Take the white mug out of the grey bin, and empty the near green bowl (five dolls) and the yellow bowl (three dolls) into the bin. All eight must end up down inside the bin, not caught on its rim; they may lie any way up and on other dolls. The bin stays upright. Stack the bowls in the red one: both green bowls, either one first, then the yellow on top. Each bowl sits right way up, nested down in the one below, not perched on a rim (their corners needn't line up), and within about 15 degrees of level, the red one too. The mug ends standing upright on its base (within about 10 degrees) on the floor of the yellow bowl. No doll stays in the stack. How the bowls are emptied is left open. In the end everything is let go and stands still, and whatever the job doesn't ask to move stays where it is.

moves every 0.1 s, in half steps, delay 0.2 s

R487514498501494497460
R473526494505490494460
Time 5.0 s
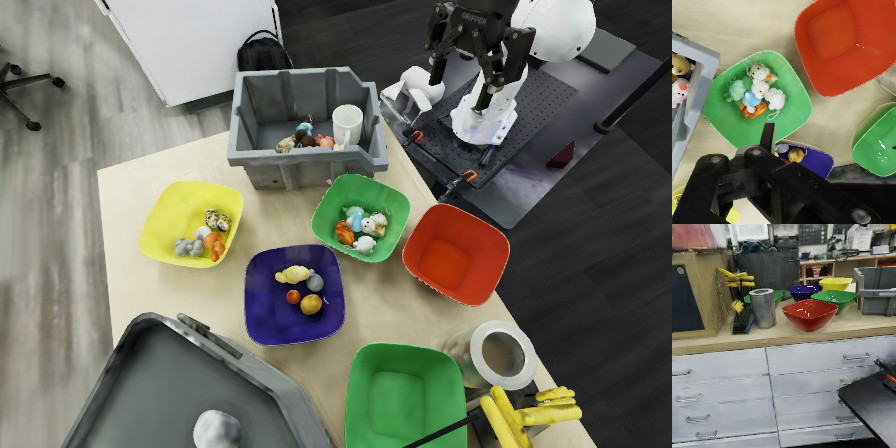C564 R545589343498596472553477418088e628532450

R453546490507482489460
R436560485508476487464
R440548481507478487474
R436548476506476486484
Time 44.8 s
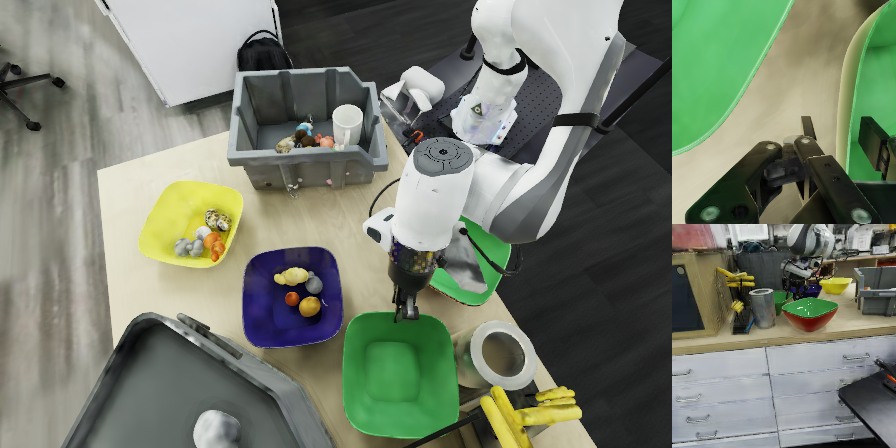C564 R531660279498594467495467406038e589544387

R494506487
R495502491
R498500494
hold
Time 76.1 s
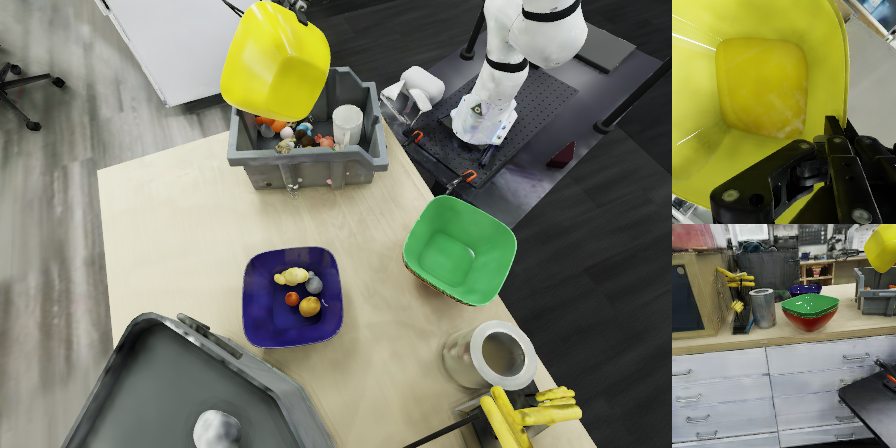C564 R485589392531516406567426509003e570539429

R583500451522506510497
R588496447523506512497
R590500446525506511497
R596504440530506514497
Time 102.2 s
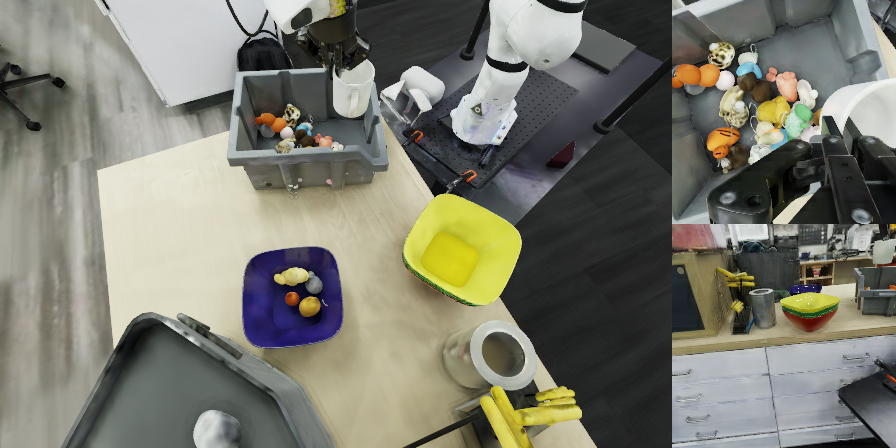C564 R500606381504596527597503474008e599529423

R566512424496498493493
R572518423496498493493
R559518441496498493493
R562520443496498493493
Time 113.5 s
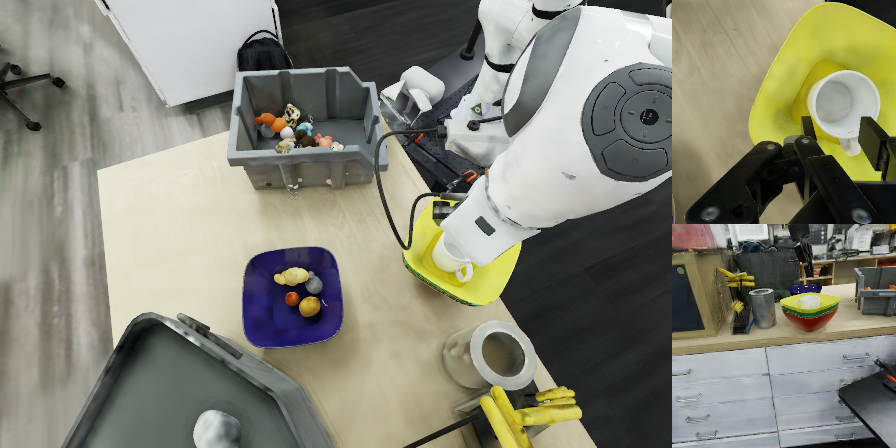C564 R553623308505596527599497490038e588537401

hold
hold
hold
hold
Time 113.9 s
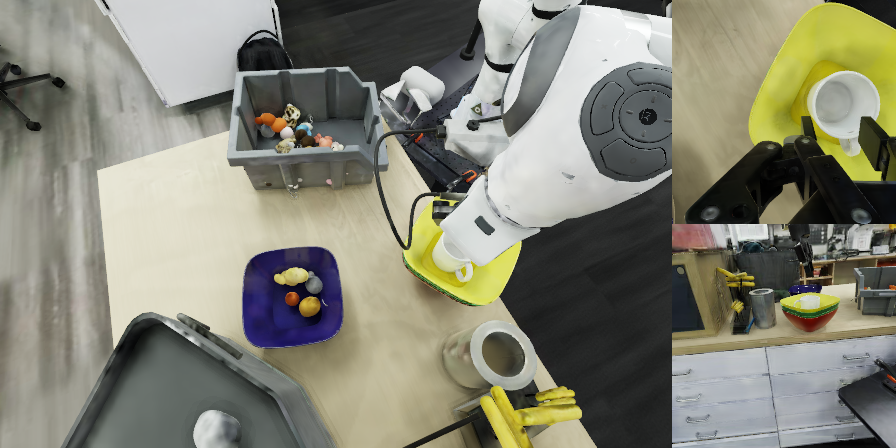C564 R553623308506596527599497490038e588537401

hold
hold
hold
hold
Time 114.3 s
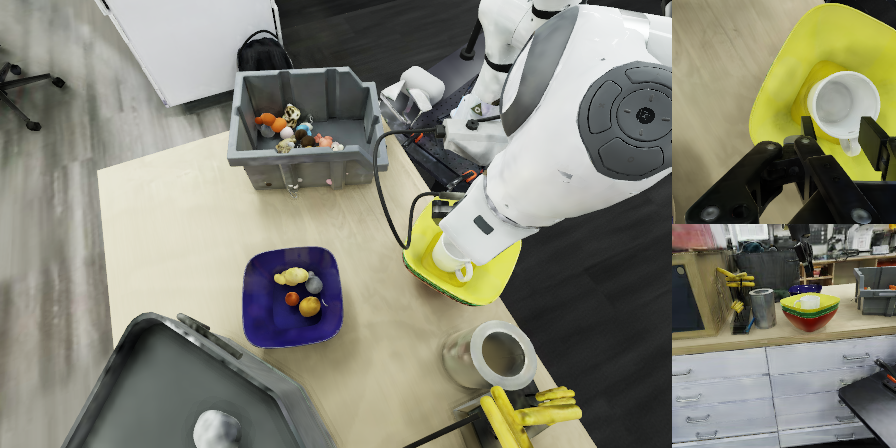C564 R553623309506596527599497490038e588537401

hold
hold
hold
hold
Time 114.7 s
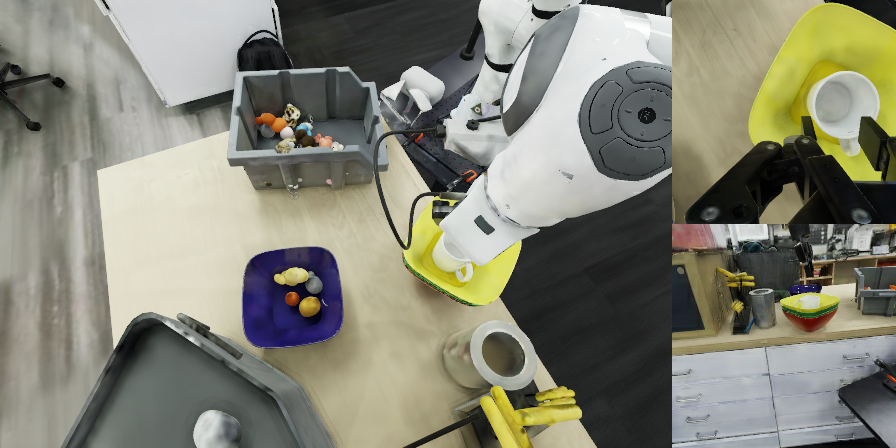C564 R553623308506596527599497490038e588537401

done
